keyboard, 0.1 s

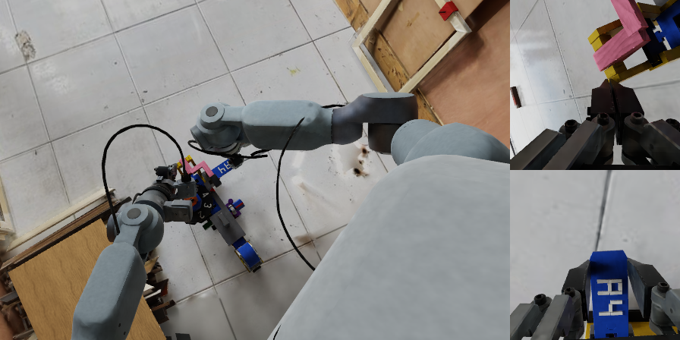R -63 1118 402, 5 100 6, 59 2 -81, 32. L -210 1033 360, 7 71 70, 0 71 -71, 2. Camera 1181, 0 95 32, 100 0 0

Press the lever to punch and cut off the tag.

R> x32
